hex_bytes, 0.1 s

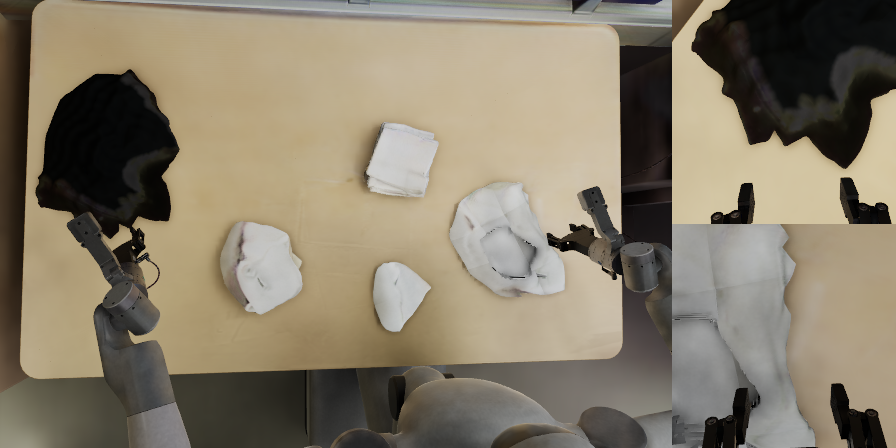R 690 1261 17, -9 96 28, 93 -1 36, 56. L -320 1190 -5, -32 84 44, 82 0 58, 60. Camera 1403, 11 99 3, 99 -11 0

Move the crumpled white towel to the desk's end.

7678278E782A78D7473306EE8F87C27C17B3853252
